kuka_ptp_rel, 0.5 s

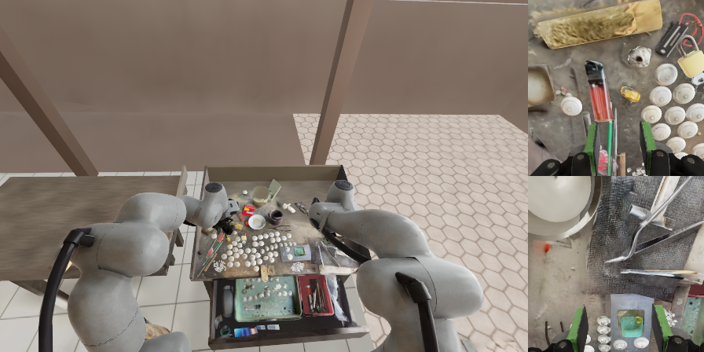R joints 3 11 1 -125 1 136 82, 553 -265 137, 0 0 -100, -98 -21 0, 62. L joints 23 22 -31 -125 17 143 0, 553 220 73, 1 -2 -100, -34 -94 1, 40. Camera -46 10 1099, 70 2 -71, 7 -100 3

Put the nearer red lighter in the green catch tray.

R: PTP_REL {A1 0.00, A2 0.00, A3 0.00, A4 0.00, A5 -0.05, A6 0.00, A7 0.02}
R: GRIP(62.4)
L: PTP_REL {A1 -0.06, A2 1.52, A3 0.74, A4 2.57, A5 -0.27, A6 -1.15, A7 -0.45}
L: GRIP(39.8)
